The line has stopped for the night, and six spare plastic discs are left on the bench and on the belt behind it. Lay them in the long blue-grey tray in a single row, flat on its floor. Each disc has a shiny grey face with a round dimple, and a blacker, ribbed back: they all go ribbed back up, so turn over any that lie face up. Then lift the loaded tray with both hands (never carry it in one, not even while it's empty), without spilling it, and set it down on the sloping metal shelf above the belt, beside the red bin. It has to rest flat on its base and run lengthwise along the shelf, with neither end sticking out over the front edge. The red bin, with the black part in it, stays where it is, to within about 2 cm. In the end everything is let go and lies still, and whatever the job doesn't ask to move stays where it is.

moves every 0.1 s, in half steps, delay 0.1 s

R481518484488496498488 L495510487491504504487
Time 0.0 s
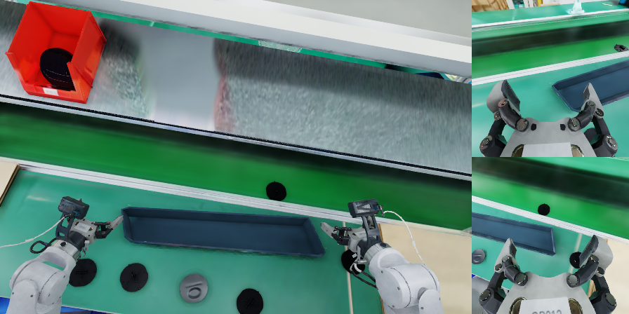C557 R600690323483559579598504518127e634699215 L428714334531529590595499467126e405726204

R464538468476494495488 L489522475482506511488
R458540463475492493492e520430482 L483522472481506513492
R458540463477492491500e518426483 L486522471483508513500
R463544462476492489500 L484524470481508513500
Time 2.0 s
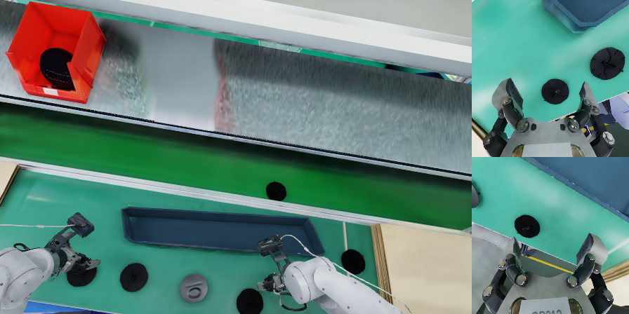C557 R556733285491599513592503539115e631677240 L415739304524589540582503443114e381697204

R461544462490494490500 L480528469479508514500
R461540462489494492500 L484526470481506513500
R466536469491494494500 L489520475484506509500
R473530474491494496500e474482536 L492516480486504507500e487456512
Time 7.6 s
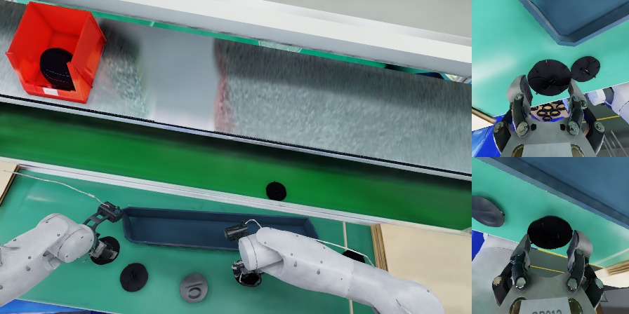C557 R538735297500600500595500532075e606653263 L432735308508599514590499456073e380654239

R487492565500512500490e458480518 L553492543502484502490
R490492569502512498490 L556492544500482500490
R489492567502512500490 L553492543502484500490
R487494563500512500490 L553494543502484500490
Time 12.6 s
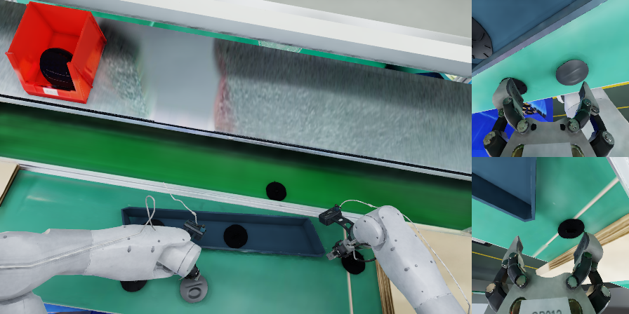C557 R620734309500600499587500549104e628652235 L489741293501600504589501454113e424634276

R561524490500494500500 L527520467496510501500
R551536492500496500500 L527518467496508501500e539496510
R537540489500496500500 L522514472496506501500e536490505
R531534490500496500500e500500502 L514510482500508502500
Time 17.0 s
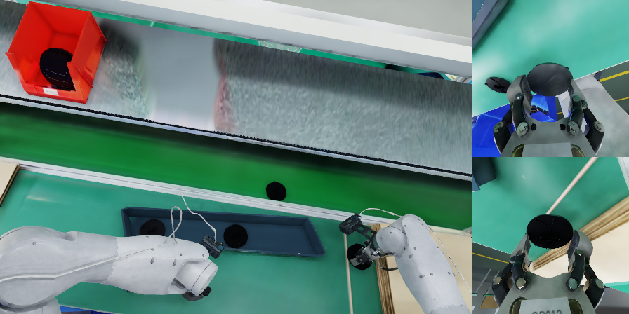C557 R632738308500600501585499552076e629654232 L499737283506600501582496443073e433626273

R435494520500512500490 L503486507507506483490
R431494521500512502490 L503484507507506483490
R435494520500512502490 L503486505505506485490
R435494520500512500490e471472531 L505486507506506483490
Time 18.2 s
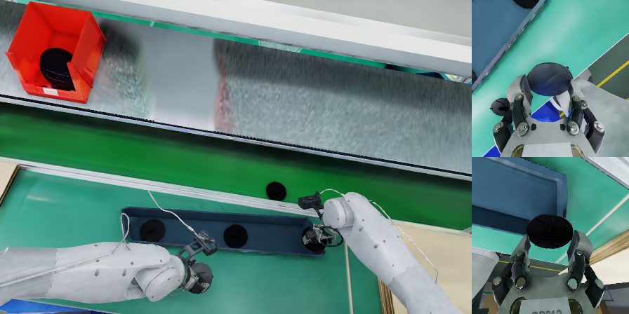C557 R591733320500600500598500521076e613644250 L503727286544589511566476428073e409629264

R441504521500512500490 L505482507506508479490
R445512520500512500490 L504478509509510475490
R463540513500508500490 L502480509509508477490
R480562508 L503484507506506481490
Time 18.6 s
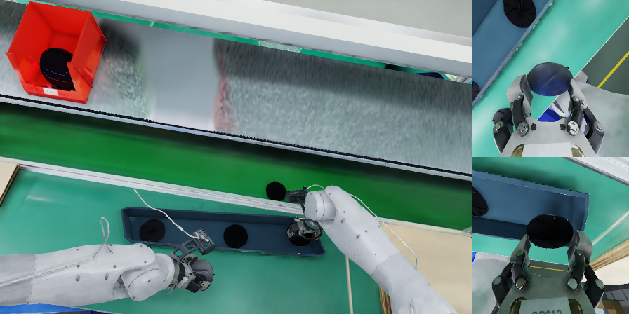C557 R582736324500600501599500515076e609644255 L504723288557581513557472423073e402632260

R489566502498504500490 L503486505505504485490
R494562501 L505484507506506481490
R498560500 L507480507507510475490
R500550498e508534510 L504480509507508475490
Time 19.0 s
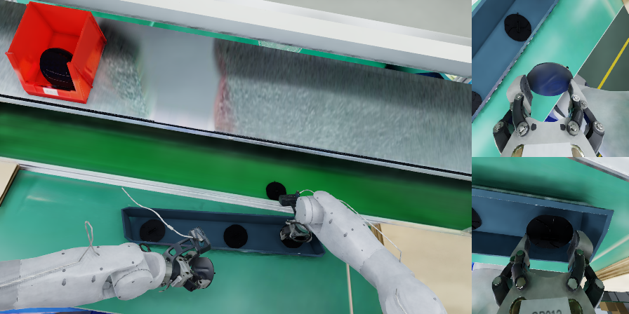C557 R581750324500600500599500513076e608650260 L506718289571569512546468417073e396637257

R500540498e509530508 L504480511509508475490
R496520501500500502514 L504480511509508473490
R498506502502500502511 L502480513509506473490
R501500504502500500508 L502482511509504475490
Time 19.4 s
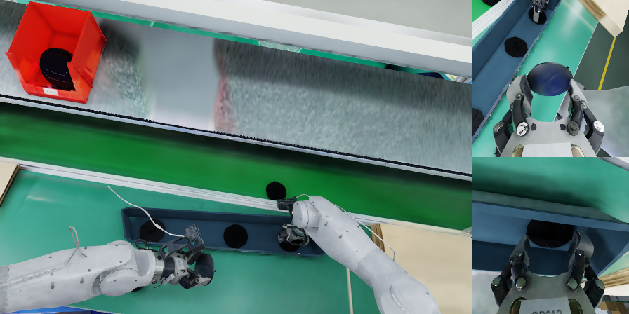C557 R580753324500600500599500513086e609653261 L507714290583555512535467412073e391642254

L504482511509504475490
R500470502 L504484509509504477490
R500440502 L502488509508502481490
R499430504 L501490506506502483490
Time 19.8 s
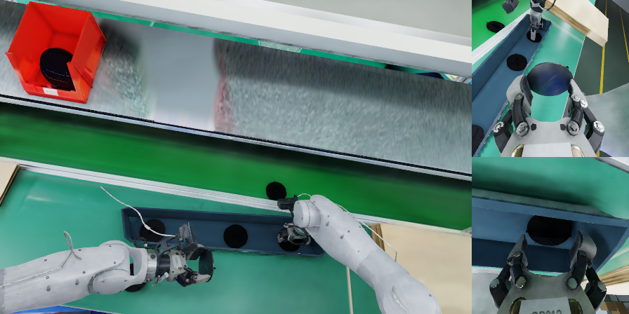C557 R581748324500600499599500513086e609651259 L508710292591540512526469409073e388647253

R486432497501500506500 L500490508506502483490
R475432491500502512500 L500488508508502481490
R473436493501502515500 L502488509507502483490
R464444487502502521522e524496474 L502490509506502483490
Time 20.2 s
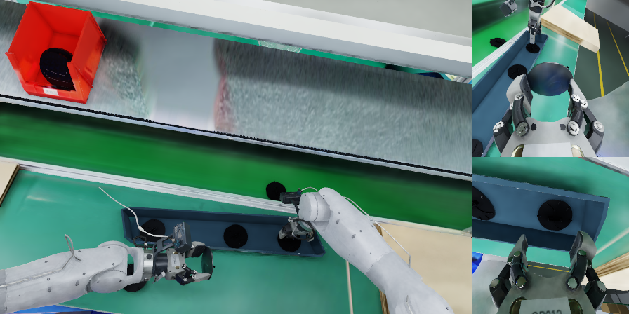C557 R576734322492600499599508512090e612647254 L509706293596526512519471406073e388650254

R451450480501504525522 L503488507507504483490
R449454480499504524514 L503490507507504485490
R449454480499502524500 L505488507507502483490
R449454478501504527500 L505488507508502481490
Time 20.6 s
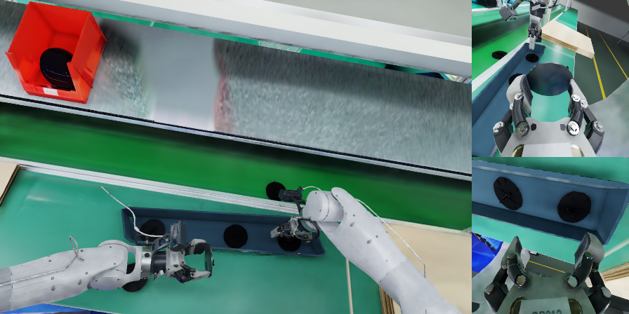C557 R567726318476597499597524509108e616646250 L510703294598514511514474404073e388652256

R451458478501504525500 L503490505507504483490e516496522
R451456480501504525500 L503490507507504483490e522490525
R447454479501504527500 L503492507507504483490
R453456482501504525500 L503492507507502485490
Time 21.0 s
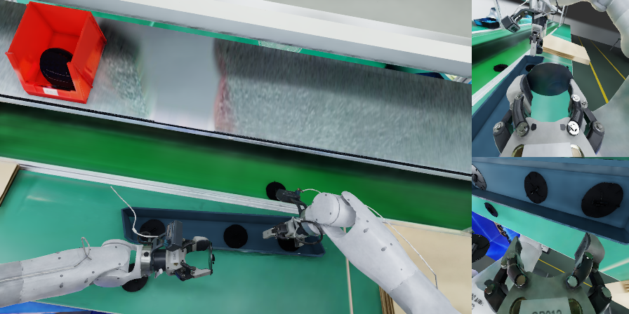C557 R557717314458591500591542506108e620648245 L510700295600500508508479403073e391652260

R453456480499504524500 L503492507507502485490
R449454478499504526500 L503486507508504481490e529494530
R453458480501504525500 L503490507507504483490e534488533
R453456480501504525500 L503496505509504487490
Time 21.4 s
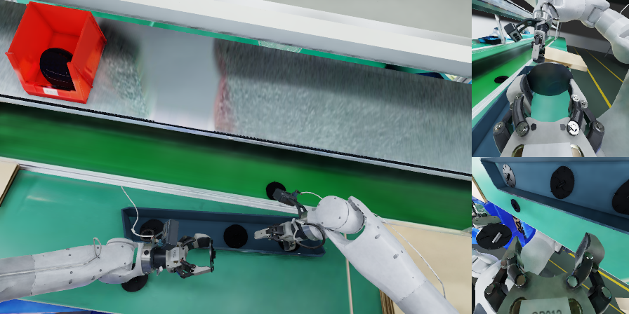C557 R547708310443582501582557503108e624650242 L511697295599487505503483401073e395654265

R449454478501504527500 L503490507507502483490
R451456478501502525500e519528487 L505490507507502483490e533498529
R452458476499502524500e516530491 L505490505507504483490e540492533
R448456475499504526500 L505492505509504485490
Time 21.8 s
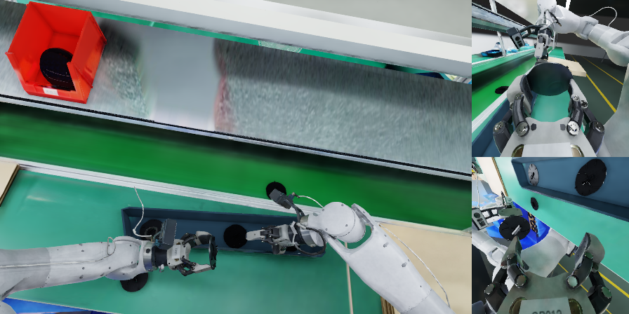C557 R537699305429570503570571501108e627654239 L512693296597474502499489401073e401654270

R453460478499504524500 L503492507507502485490
R457464479500502522500 L503488505507504483490e534508525
R463470482500502518500 L505488505510504482490e537506528
R470476486499502514500 L505494505509504485490
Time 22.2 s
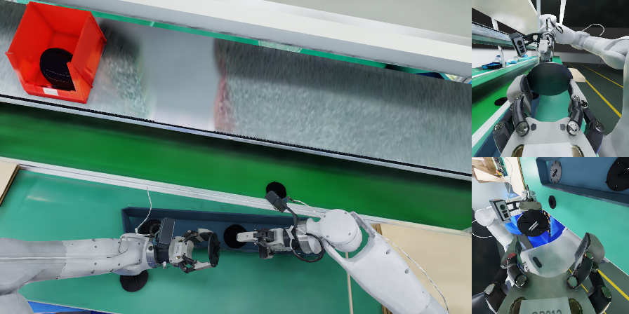C557 R528691301418558504558582499108e629657237 L512690297593462497495496400073e406655274

R484486491500502508500 L501498504504502493490
R487488493500500508500 L502498502503500495490
R483486493500500508500 L502496500503500495490
R485488493498502508500 L502498500503502495490
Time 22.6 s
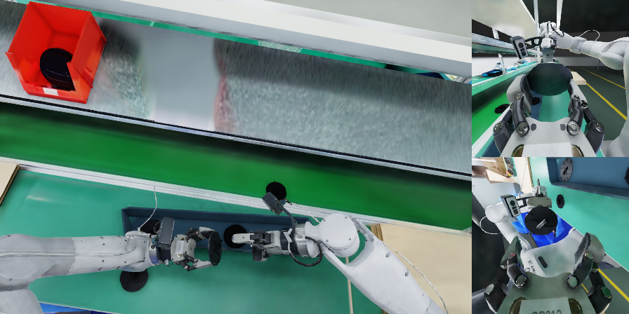C557 R525688300415553505553585498108e629658236 L513690298590458496494498400073e409657277

R487490493499502506500 L500498502
R489492496501500506500 L502498502501500496490
R489492494
R491494496499502504500 L502498500501500496490e513500507
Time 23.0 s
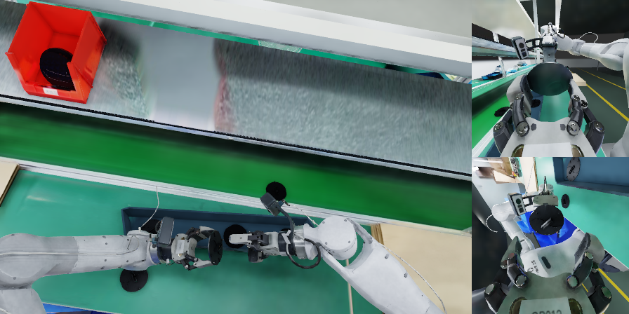C557 R522686299413549505549587498108e630659236 L513689298589455495494499400073e410658278

R491492496499502506500e504512501 L500498502503502496490e513498507
R493494496
R496498497
hold
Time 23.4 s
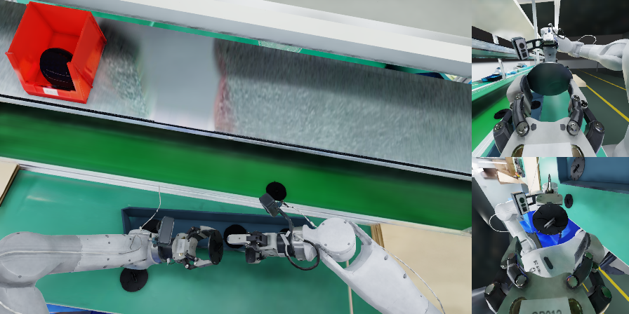C557 R521685298412547506547588497108e630660237 L513689298589454494493501400073e411658278

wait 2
R483510503
R469518504
R465520499
R482510498
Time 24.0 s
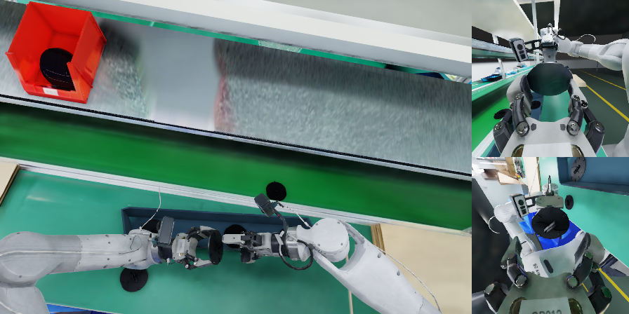C557 R517687299412547506547588497108e629660239 L513689298589454493493501400073e411658278

R486508499
R484508501
R482510500
R485508501
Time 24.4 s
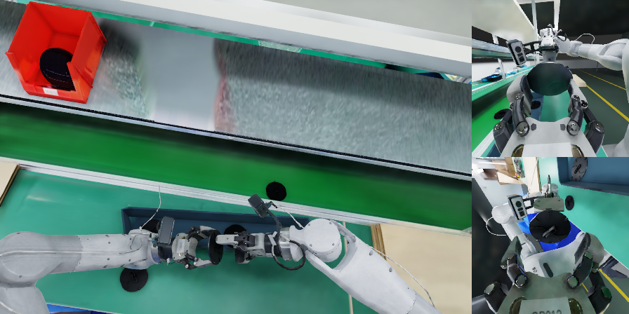C557 R513689299412547506547588497108e627659241 L513689298589454493493501400073e411658278

R488506500
R492502500
R490504500
R490506500
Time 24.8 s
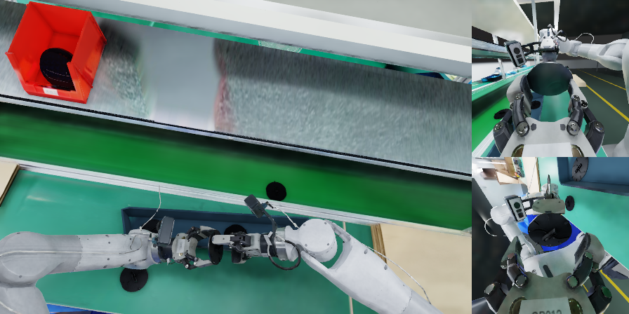C557 R512690299412547506547588497108e626659243 L513689298589454493493501400073e411658278

R490506500
R494502499500500500460
R496500499500500500460
R498500500500500500466
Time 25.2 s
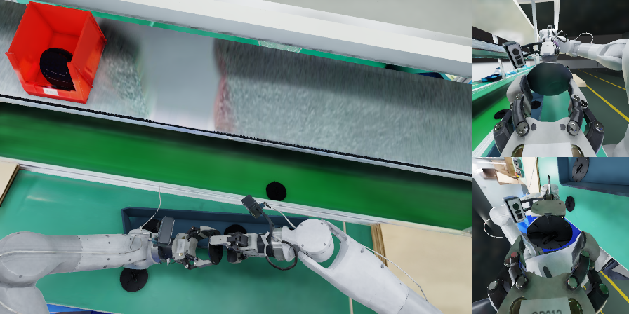C557 R511691299412547506547588497077e626659243 L513689298589454493493501400073e411658278

R500500500500500500485
R500500500500500500488
R498500500500500500488
R500500500500500500488
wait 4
L500500500500500500527
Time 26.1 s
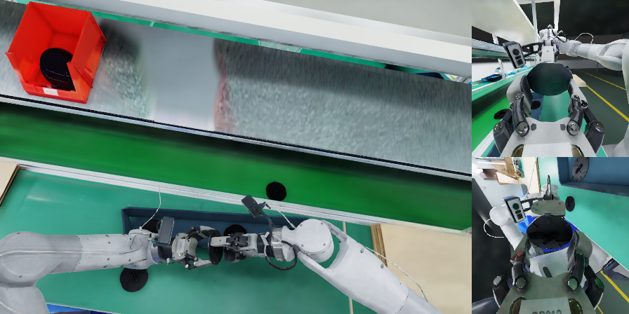C557 R511691299412547506547588497075e626659243 L513689298589454493493501400073e411658278

L500500500500500500527
L500498500500500498520
L500498500500500498505
hold
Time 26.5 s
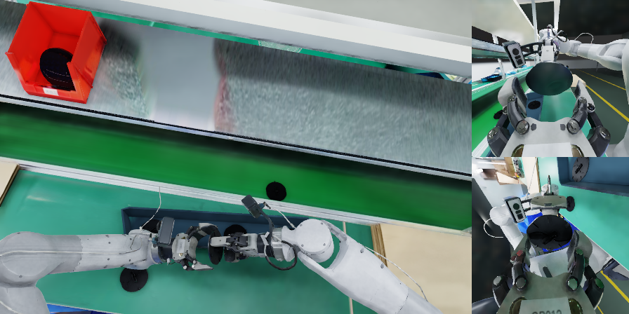C557 R511691299412547506547588497075e626659243 L513689298588454493493501400099e411658278

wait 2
R513504505500498492490 L484508501
R527508509501496484490 L465518501
R517530526503496474490 L456528505497496505500
R502550533503496466490 L456530505496496509500
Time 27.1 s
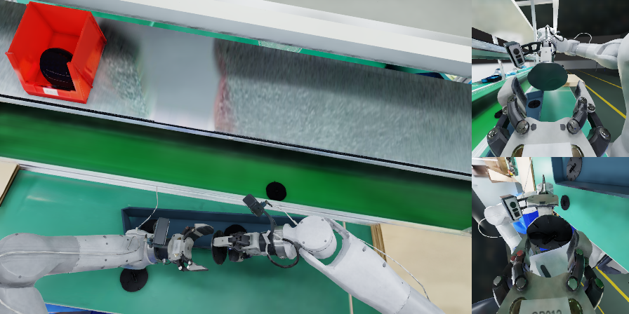C557 R514694301417556504556583499074e623656246 L508691298589454494493501400099e409658277

R491562533500494461490 L461528500494496517514
R491562535502494462490 L465528501494494521514
R491562537502494462490e438480555 L470524498493494523509
R491564535502494462490e432486554 L474524497493496525500
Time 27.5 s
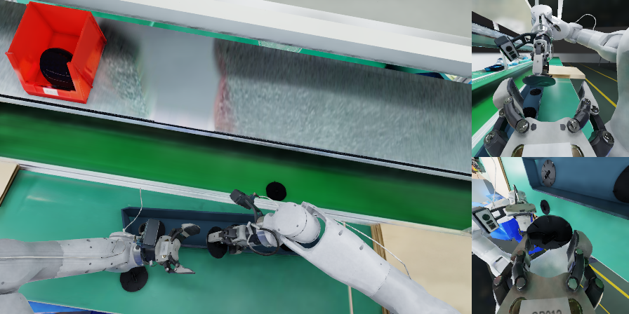C557 R512707308437577502577563503074e612650256 L501698298594467498497496400113e403655272

R487562534501494464490 L475522495493494525500
R487562532500496461490 L474522497493494525500e467472461
R489564535500496461490 L475522495493494525500e469472461
R491564535502494462490 L474520497493494525500
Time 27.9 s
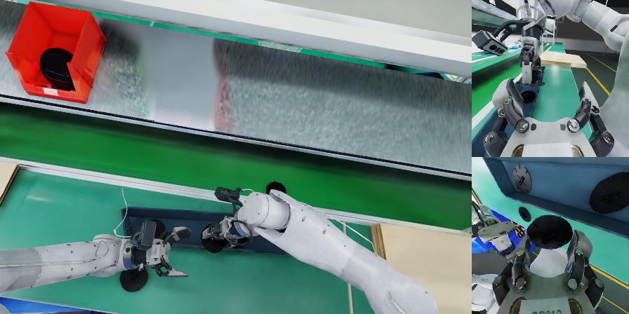C557 R509721315463593500592537508074e592646266 L495704297599488504502490401113e397648265

R492564537502494462490 L475520495493494525500
R491560537502494462490 L474520497493494525500
R492550541502496462490 L475520495493494525500
R493544545502496462490 L475520495493494525500
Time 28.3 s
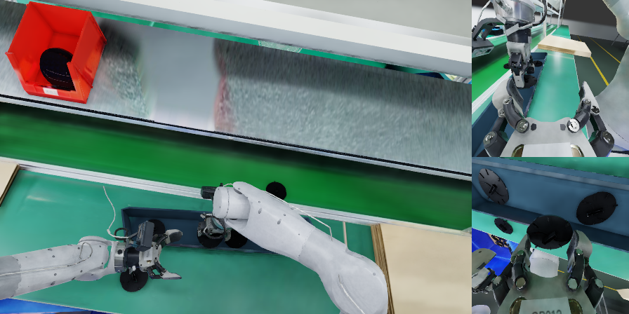C557 R508731320486599499598514512074e575647272 L491708297600505507508486401113e394643259

R494554540501498474490 L478518496493494523500
R497568526501500486490 L480516496496496520500
R503568515500500492490 L482514496497498516500
R500562508 L480518496494496519500
